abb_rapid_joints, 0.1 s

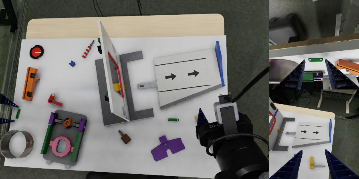R joints 48 -75 6 -138 16 20 -19, 244 -320 200, 72 19 -67, 26 -97 0, 57. L joints -24 48 -25 -36 95 75 46, 242 365 16, -9 -49 -87, 98 -18 0, 51. Camera 155 -203 856, 21 13 -97, 3 -99 -13
T_ROB_R: MoveAbsJ [47.8,-75.1,5.6,-137.7,16.1,20.4,-19.5], vmax, fine, tool0;
T_ROB_R: g_MoveTo 57.2;
T_ROB_L: MoveAbsJ [-23.8,47.8,-24.7,-36.3,94.9,75.4,46.5], vmax, fine, tool0;
T_ROB_L: g_MoveTo 51.4;

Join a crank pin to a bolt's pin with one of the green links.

T_ROB_R: g_MoveTo 57.6;
T_ROB_L: MoveAbsJ [-23.3,47.8,-24.6,-37.0,95.0,75.0,45.9], vmax, fine, tool0;
T_ROB_L: g_MoveTo 45.6;
